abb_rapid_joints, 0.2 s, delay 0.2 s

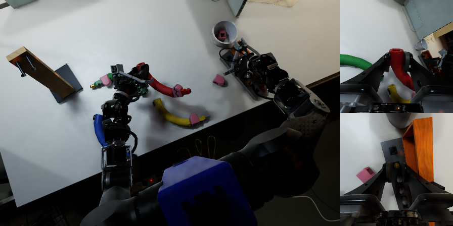R joints 11 47 -26 59 51 8 -32, 296 -362 38, 43 1 -90, 3 -100 0, 24. L joints -18 -5 23 68 -45 -12 29, 392 -13 130, 62 -65 -44, -38 -74 56, 30. Camera 93 12 919, 14 -6 -99, -41 -91 0
T_ROB_R: MoveAbsJ [11.2,46.6,-26.0,59.4,50.8,7.6,-32.3], vmax, fine, tool0;
T_ROB_R: g_MoveTo 23.5;
T_ROB_L: MoveAbsJ [-18.2,-4.9,23.4,68.1,-45.2,-12.1,29.5], vmax, fine, tool0;
T_ROB_L: g_MoveTo 29.9;

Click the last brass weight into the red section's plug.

T_ROB_R: MoveAbsJ [11.3,46.5,-26.1,59.6,50.7,7.4,-32.2], vmax, fine, tool0;
T_ROB_R: g_MoveTo 0.0;
T_ROB_L: g_MoveTo 0.0;
